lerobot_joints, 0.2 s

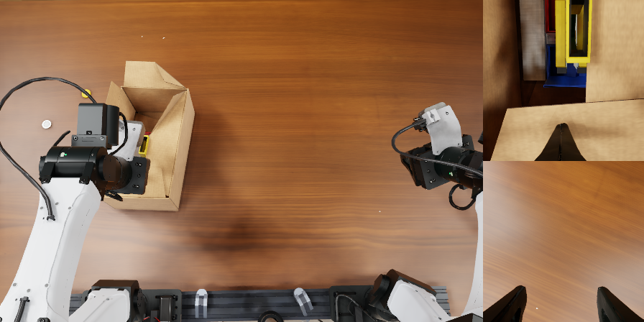R joints -25 69 55 -54 -21 -42, 269 -307 178, 46 18 -87, 35 -94 -1, 49. L joints -1 72 54 -58 2 6, 246 239 142, 22 -4 -98, -14 -99 1, 0. Camera 32 32 908, 30 -1 -95, -2 -100 0
{"right_j1.pos": -25.3, "right_j2.pos": 69.3, "right_j3.pos": 55.5, "right_j4.pos": -53.6, "right_j5.pos": -21.4, "right_j6.pos": -42.4, "right_grip.pos": 53, "left_j1.pos": -0.7, "left_j2.pos": 72.3, "left_j3.pos": 53.8, "left_j4.pos": -58.5, "left_j5.pos": 1.7, "left_j6.pos": 5.8, "left_grip.pos": 0}

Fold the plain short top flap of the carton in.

{"right_j1.pos": -25.3, "right_j2.pos": 69.3, "right_j3.pos": 55.5, "right_j4.pos": -53.6, "right_j5.pos": -21.4, "right_j6.pos": -42.4, "right_grip.pos": 54, "left_j1.pos": 0.8, "left_j2.pos": 73.1, "left_j3.pos": 57.6, "left_j4.pos": -61.7, "left_j5.pos": 1.8, "left_j6.pos": 8.0, "left_grip.pos": 0}
